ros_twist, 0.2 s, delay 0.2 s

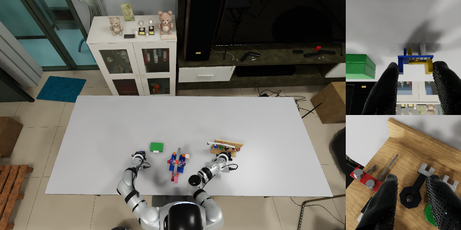R 362 -315 70, 55 -52 -65, 17 84 -52, 29. L 387 248 24, 64 0 -76, 0 100 0, 33. Camera 28 42 1169, 49 -1 -87, -1 -100 0

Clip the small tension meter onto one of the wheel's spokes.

right_twist: {linear: {x: 0.000, y: 0.000, z: 0.000}, angular: {x: 0.00, y: 0.00, z: 0.00}}
right_gripper: {position: 0.030}
left_twist: {linear: {x: -0.003, y: -0.001, z: 0.000}, angular: {x: -0.02, y: -0.01, z: 0.00}}
left_gripper: {position: 0.000}
